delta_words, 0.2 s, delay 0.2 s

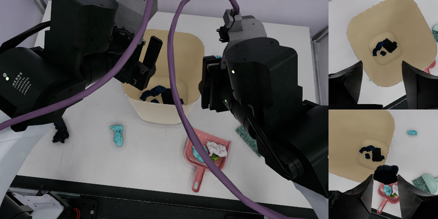R 111 417 177, -16 65 74, 98 5 18, 43. L -46 413 229, 47 63 61, 82 -5 -57, 73. Camera 746, 1 96 28, 100 -2 0

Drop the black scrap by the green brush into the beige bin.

R left 56 up 1 away 36 tipaway 9 cw 5 tipleft 1 close 5 L left 65 up 3 near 30 tipnear 7 ccw 6 tipright 2 open 1
